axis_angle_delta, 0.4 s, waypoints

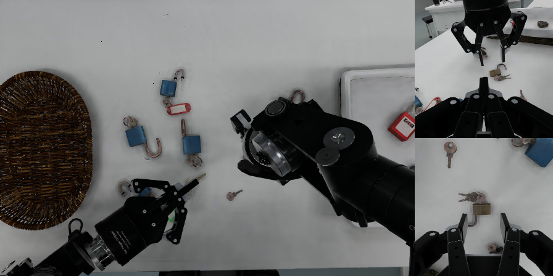R 366 -70 55, 4 3 -100, 79 61 5, 47. L 301 46 111, 57 -76 -31, -82 -54 -19, 0. Camera 311 5 703, 12 2 -99, 1 -100 -2

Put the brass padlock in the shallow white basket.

right position: -0.2 0.0 -3.8; rotation: -0.60 0.65 0.46 0.3; gripper: 4.8
left position: 0.0 0.0 0.0; rotation: -0.09 0.84 -0.53 0.1
